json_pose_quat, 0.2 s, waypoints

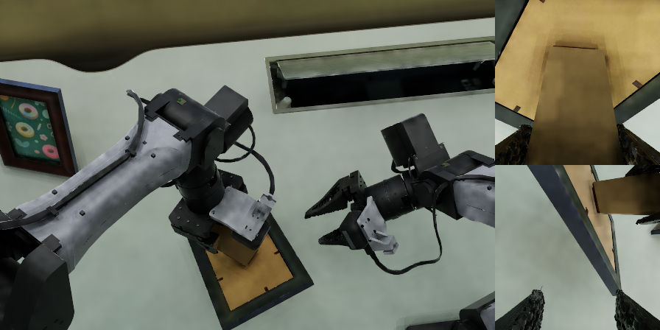R 190 -91 110, -10 87 -48, 70 40 59, 49. L 192 63 127, -29 -16 -94, -79 59 14, 56. Camera -44 51 855, 43 -5 -90, -12 -99 0
{"right": {"position": [0.190, -0.091, 0.110], "rotation": [0.234, -0.302, -0.805, -0.454], "gripper": 0.049}, "left": {"position": [0.192, 0.063, 0.127], "rotation": [0.167, 0.453, -0.876, 0.004], "gripper": 0.056}}

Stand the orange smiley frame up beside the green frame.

{"right": {"position": [0.170, -0.069, 0.136], "rotation": [0.239, -0.230, -0.793, -0.511], "gripper": 0.050}, "left": {"position": [0.179, 0.078, 0.144], "rotation": [0.218, 0.347, -0.910, 0.057], "gripper": 0.045}}
